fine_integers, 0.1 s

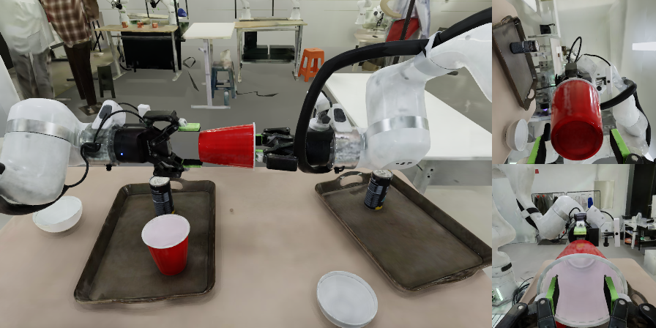R 443 -37 273, -1 100 0, 100 1 -1, 59. L 442 60 275, 0 -100 -1, 0 -1 100, 76. Camera -90 -35 576, 84 0 -54, 0 -100 1
44328,-3698,27287,-12067,-12026,-12008,5884,44202,6027,27497,15802,1,-74,7601

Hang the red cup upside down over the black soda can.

44327,-3695,27296,-12072,-12029,-12005,5897,44186,5030,27513,15782,-5,-64,6829
